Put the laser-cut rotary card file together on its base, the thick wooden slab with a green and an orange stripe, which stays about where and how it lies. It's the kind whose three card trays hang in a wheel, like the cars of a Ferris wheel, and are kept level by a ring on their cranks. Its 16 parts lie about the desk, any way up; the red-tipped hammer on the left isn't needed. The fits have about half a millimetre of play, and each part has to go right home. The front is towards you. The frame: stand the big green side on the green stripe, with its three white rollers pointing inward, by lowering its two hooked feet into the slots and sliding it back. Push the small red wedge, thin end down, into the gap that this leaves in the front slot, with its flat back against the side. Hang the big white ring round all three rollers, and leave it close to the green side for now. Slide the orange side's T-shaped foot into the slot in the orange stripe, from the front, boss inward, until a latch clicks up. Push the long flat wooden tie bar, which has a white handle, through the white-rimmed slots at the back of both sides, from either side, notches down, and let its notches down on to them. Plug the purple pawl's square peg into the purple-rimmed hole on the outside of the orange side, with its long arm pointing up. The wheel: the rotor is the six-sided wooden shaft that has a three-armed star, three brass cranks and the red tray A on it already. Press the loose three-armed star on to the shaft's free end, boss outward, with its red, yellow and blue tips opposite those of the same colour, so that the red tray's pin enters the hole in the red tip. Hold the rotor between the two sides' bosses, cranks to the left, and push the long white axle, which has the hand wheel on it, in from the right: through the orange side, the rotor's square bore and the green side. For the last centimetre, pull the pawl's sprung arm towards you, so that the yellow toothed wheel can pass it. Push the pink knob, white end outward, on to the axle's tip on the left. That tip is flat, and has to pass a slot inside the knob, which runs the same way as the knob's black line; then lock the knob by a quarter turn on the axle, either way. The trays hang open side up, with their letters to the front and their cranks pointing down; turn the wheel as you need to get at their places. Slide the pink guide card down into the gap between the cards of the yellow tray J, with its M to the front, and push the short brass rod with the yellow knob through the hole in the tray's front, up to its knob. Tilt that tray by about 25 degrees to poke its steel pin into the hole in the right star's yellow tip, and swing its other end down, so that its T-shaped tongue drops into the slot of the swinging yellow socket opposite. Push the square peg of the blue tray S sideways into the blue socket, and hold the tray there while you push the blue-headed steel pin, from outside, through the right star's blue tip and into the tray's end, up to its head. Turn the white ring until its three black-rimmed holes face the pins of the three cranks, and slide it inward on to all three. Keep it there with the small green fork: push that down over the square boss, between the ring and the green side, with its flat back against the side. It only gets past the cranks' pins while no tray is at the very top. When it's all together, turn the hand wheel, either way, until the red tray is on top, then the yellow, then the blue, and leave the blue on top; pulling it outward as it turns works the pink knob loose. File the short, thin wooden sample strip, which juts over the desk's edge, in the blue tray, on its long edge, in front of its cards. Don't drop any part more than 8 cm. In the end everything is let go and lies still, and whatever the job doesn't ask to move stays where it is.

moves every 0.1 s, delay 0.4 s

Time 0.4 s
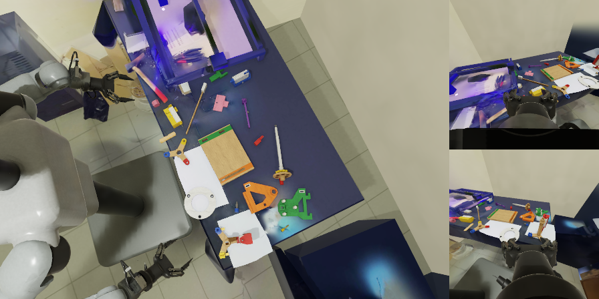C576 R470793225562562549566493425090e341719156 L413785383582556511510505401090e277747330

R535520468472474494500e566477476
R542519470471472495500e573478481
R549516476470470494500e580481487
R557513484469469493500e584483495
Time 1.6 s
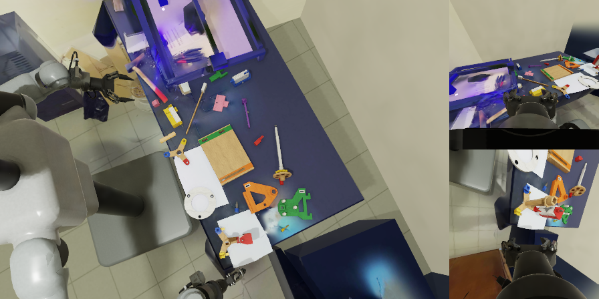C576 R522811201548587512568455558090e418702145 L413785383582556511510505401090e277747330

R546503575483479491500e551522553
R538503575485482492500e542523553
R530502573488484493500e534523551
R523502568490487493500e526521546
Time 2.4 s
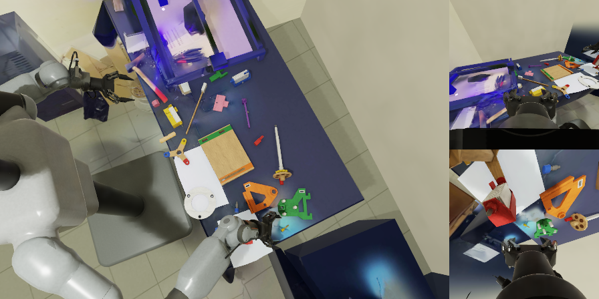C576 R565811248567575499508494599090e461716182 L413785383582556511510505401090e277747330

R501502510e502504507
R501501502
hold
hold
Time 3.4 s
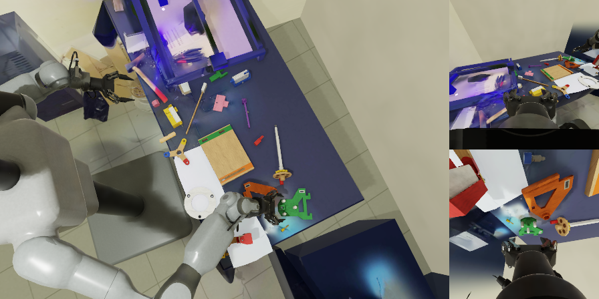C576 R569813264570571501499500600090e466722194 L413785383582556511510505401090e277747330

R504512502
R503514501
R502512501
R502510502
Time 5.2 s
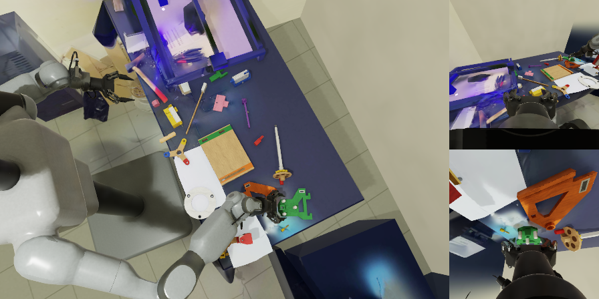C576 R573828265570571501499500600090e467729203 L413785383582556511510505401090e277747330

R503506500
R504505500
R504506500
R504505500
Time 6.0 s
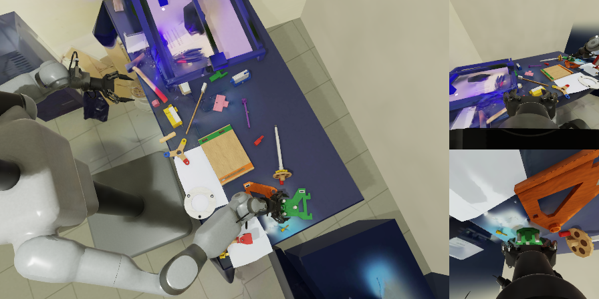C576 R578834265570571501499500600090e468733209 L413785383582556511510505401090e277747330

R499501500500500500460
R499501501500499501460
R499501501500499501460
R499501500500500500460
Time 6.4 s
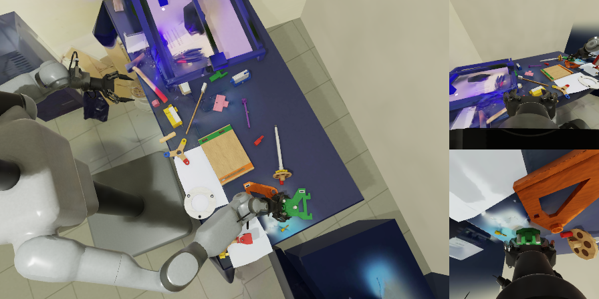C576 R580835265571570501499500600074e468733210 L413785383582556511510505401090e277747330

hold
hold
hold
hold
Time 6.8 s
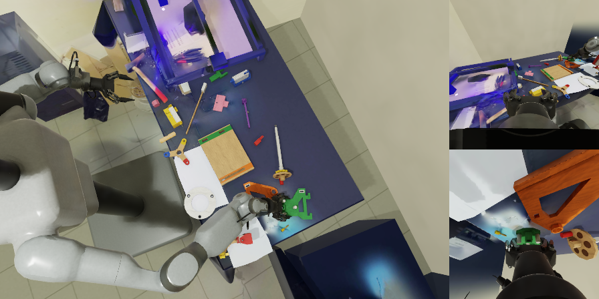C576 R580835265571571501499500600074e468733210 L413785383582556511510505401090e277747330

R497485502500500501490
R494469504501501502490
R487459516505505507490
R481457526509508511490
R476458536510508512490
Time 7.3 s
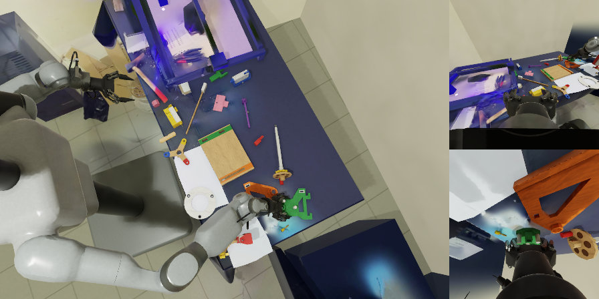C576 R579835265570571501499500600074e468733210 L413785383582556511510505401090e277747330

R474460535510509512490
R474461534510509513490
R474461536510509513490
R474461536510509512490
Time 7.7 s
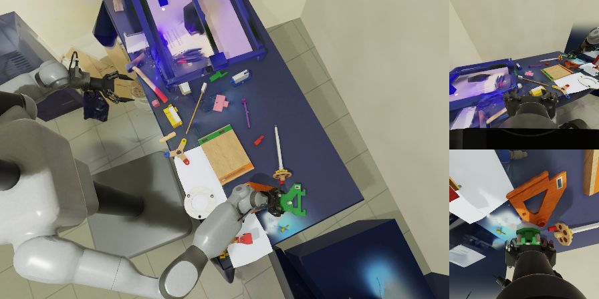C576 R570824271560580500507494600074e469727206 L413785383582556511510505401090e277747330

R473462537510509513490
R473463536510509513490
R474462535510509512490
R476469531509508511490
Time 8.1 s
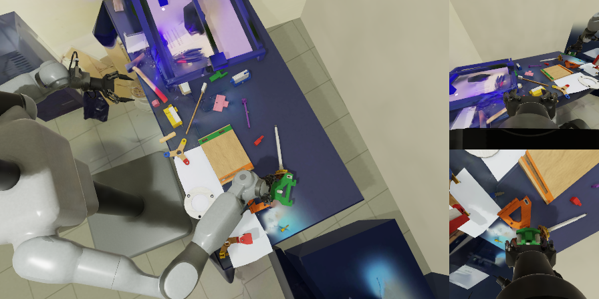C576 R557812283542591504523485596074e471723208 L413785383582556511510505401090e277747330

R479475528509507510490
R483481523507506509490e504485507
R483486522506507509490e504484508
R482487523506508509490
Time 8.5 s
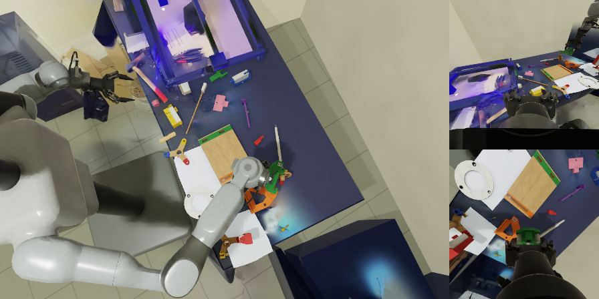C576 R542798298522597513540479589074e472719213 L413785383582556511510505401090e277747330

R484491519506506508490
R483497520506506509490
R479501522507507511490e501497507
R481502521506506509490e502494505
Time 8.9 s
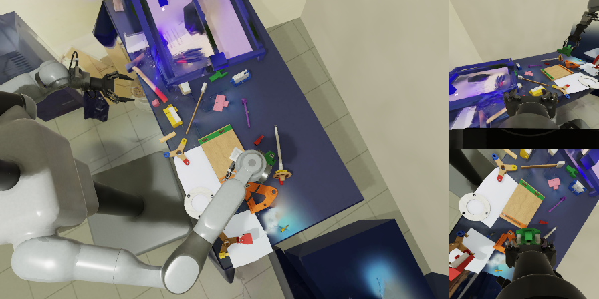C576 R534794306511597520550478584074e473716216 L413785383582556511510505401090e277747330

R484503518505506508490
R481505522506507510490
R482506520505506509490
R481507521506506509490
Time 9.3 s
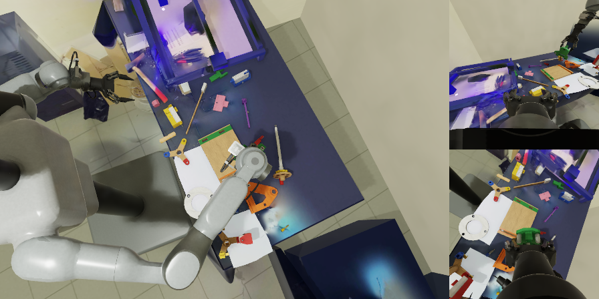C576 R525794315499596528560478577074e474717218 L413785383582556511510505401090e277747330

R478507524507507510490e499506503
R480507520506506509490e499503502
R482508518505506509490
R480507522506507511490
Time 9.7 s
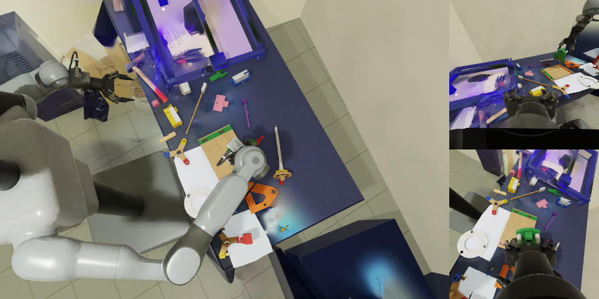C576 R517797322489593535569481570074e473719220 L413785383582556511510505401090e277747330

R481508520506506510490
R480508521506506509490
R481507521506507510490
R480506520506506509490
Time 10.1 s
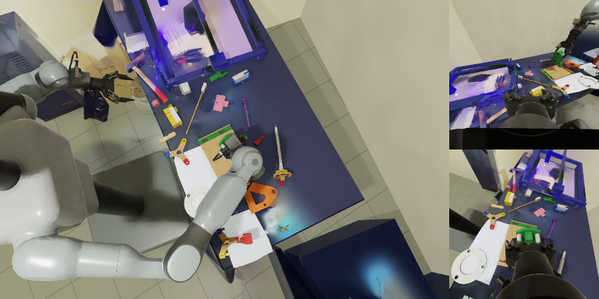C576 R507800332479586546578487561074e472724221 L413785383582556511510505401090e277747330

R489503512503504505490
R491502509503503504490
R492500511503503505490
R491502510503503505490e498505502
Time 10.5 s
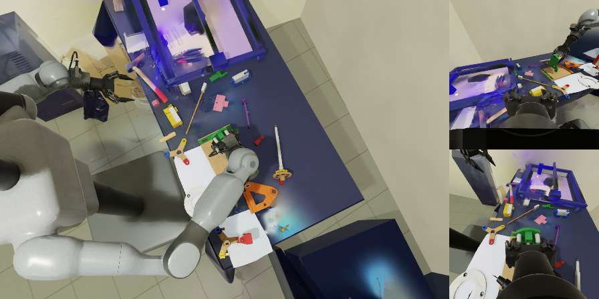C576 R500803339473580554584492554074e471730222 L413785383582556511510505401090e277747330

R494501509503503504490
R496501506502502502490
R496501505501501502490
R496498506501501502490
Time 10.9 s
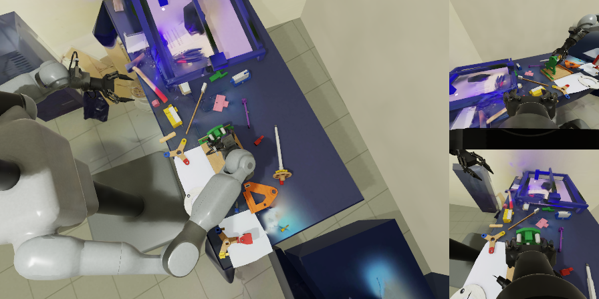C576 R495805343470576558586496550074e469733222 L413785383582556511510505401090e277747330

R497498506502502502490
R498499506502502502490
R497500504501502502490
R500498503
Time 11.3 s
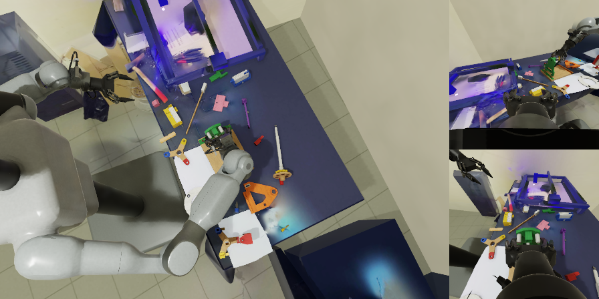C576 R493806345468573560587498549074e468735223 L413785383582556511510505401090e277747330

R501497502
R502496502
R502496502
R502497501
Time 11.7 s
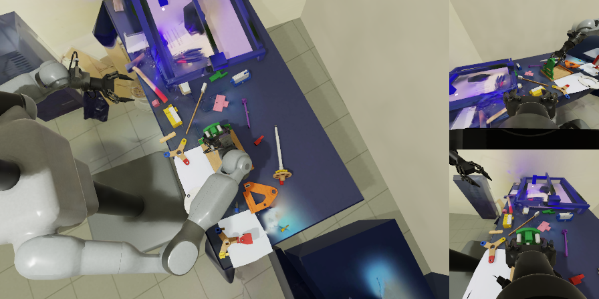C576 R491807347467571562588500547074e468736223 L413785383582556511510505401090e277747330

R502498501
hold
hold
hold
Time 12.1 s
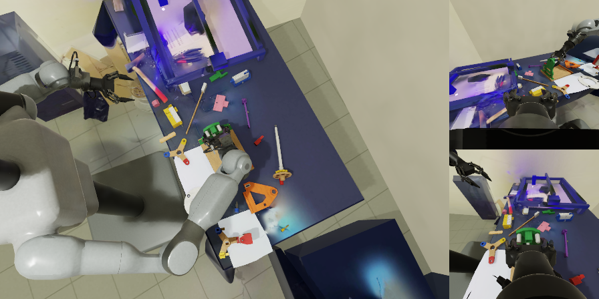C576 R491807347468571562589500546074e468737223 L413785383582556511510505401090e277747330

hold
R499504500
R498506500
R497509499
R498508498
R499507498
R499506499
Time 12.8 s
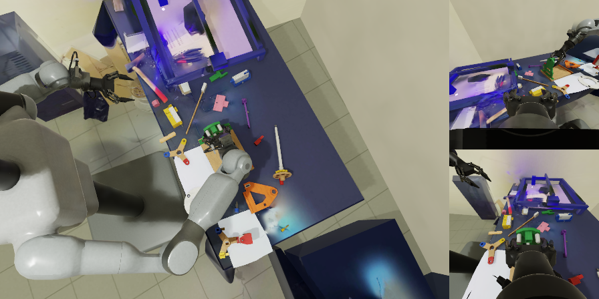C576 R491806348468571563589499546074e468737223 L413785383582556511510505401090e277747330

R499506499
R499506499
R499506499
R499505499
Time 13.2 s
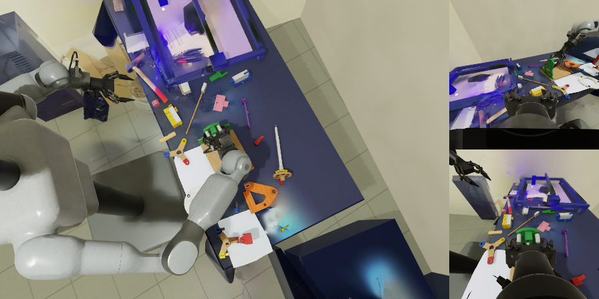C576 R491808348468571563589500546074e467737223 L413785383582556511510505401090e277747330

R499506499
R499507499
R499507499
R500507498
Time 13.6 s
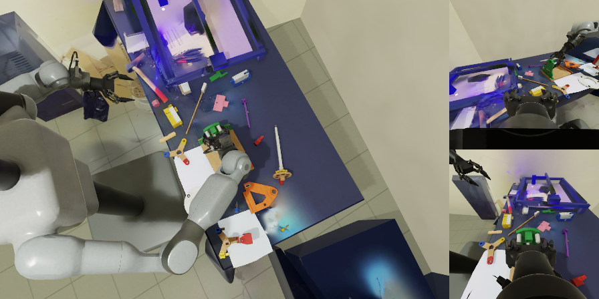C576 R491809348468571563589500546074e467738223 L413785383582556511510505401090e277747330

R500507498
R500507498
R500507498
R500507498
R500507497
R500507497
R500507497
R500507498
R500507498
R500506497
R500506497
R500501497501500501490
R500496497
R500496497
R499497498
R500498499
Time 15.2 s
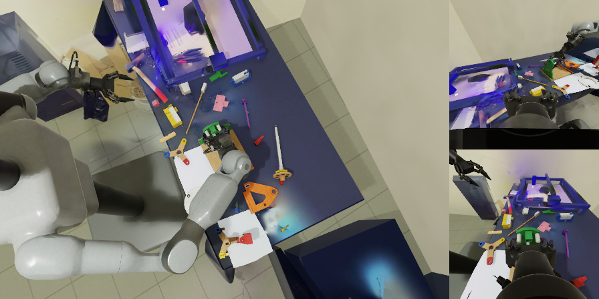C576 R491809348467570563588499547074e467738223 L413785383582556511510505401090e277747330

R499498500
R499498500
R499498500
hold
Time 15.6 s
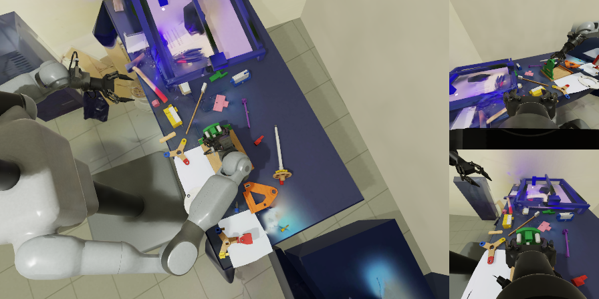C576 R491809347467570563589500546074e467738223 L413785383582556511510505401090e277747330

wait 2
R500499501
R501499501501500500490
R501501501
R500503500
R500505500
R500505500
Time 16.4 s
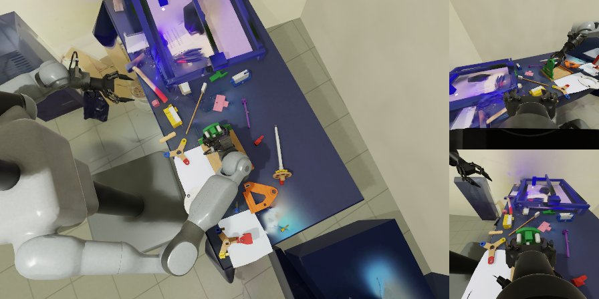C576 R491808347467570564589500546074e467738222 L413785383582556511510505401090e277747330

R500505500
R499505499
R499504500
R500505501
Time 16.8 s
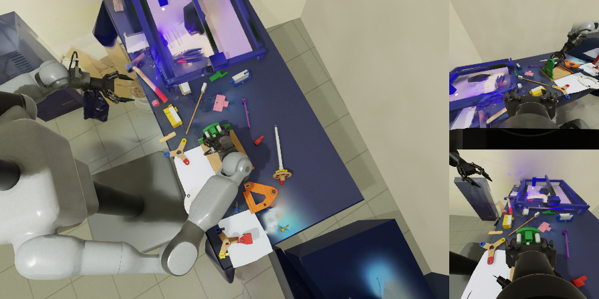C576 R491808347467569564589499546074e467738222 L413785383582556511510505401090e277747330

R500505500
R500505499
R500505499
R500505499
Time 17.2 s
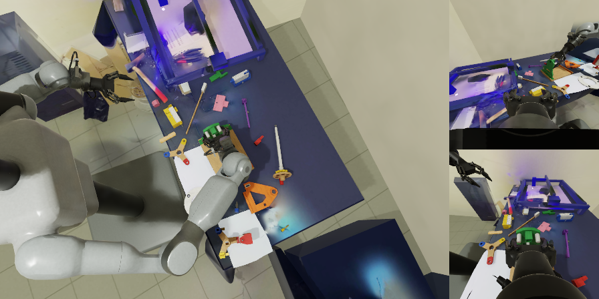C576 R491809347467569564589499546074e467739222 L413785383582556511510505401090e277747330

R500504500
R500504500
R500503500
R500502499
hold
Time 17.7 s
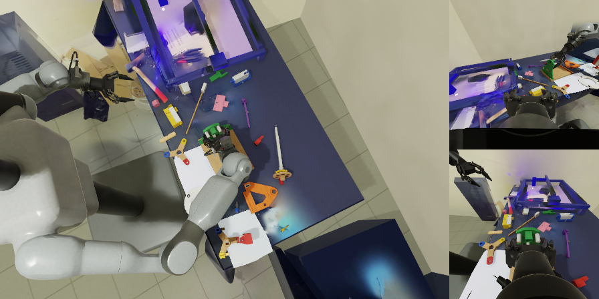C576 R491810347467569564589499546074e467739223 L413785383582556511510505401090e277747330

hold
R500505500
R500509500
R500509500
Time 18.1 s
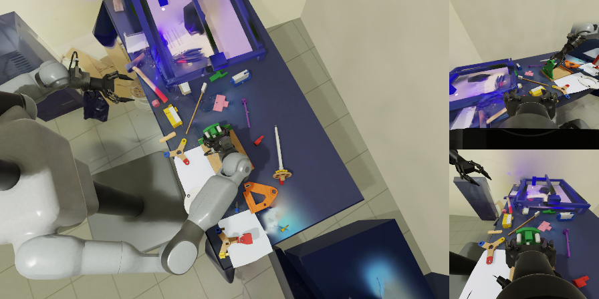C576 R491810347467569564589499546074e467739223 L413785383582556511510505401090e277747330

R502506501
R504504502
R505502502
R505501503
R506500503
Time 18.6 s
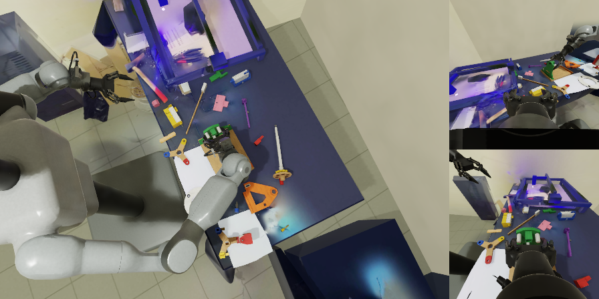C576 R491813347467569564589499547074e466740224 L413785383582556511510505401090e277747330

R507500503
R504500502
R502500501
hold
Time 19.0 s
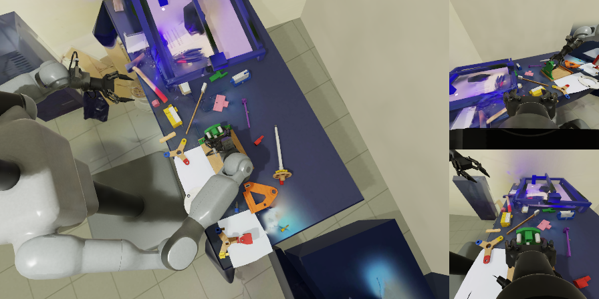C576 R492814348467569564588500547074e466740226 L413785383582556511510505401090e277747330

hold
R501500500500500500514
R500500500
R500500500500500500506
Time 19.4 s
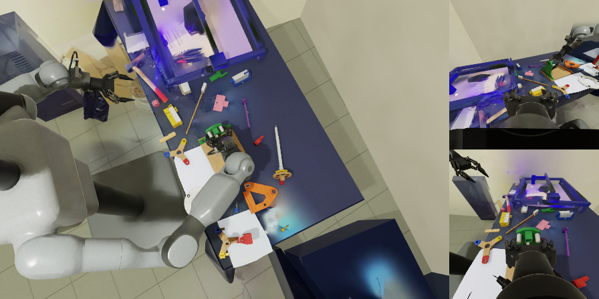C576 R493814349466569564588500547074e466740227 L413785383582556511510505401090e277747330

hold
hold
hold
hold
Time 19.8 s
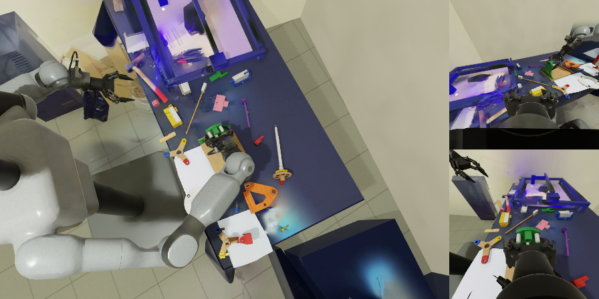C576 R493814349467569564589500546084e466740227 L413785383582556511510505401090e277747330

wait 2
R506487489
R512475478
R519467472
R520467471
R512480482
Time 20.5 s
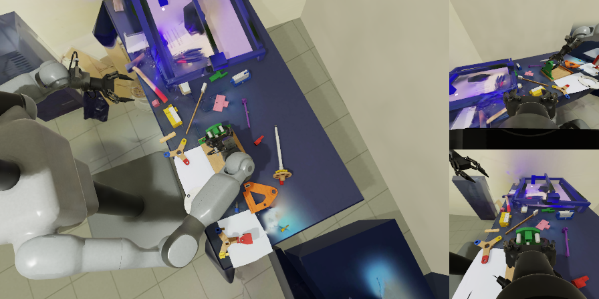C576 R493813347466569564588500547081e467738225 L413785383582556511510505401090e277747330

R507492493
hold
hold
hold
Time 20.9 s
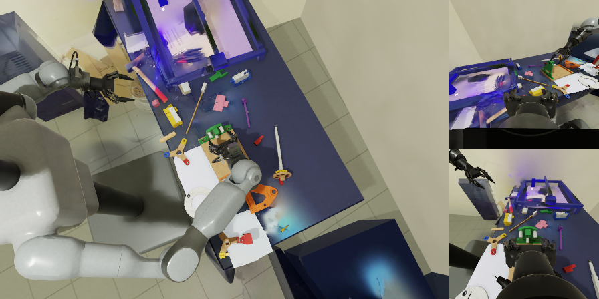C576 R498803338466569564588500547081e468735219 L413785383582556511510505401090e277747330

R504503500499495494460
R509507499498491487460
R512508500497489484463
R512507500497488484482
R512507501497488485493
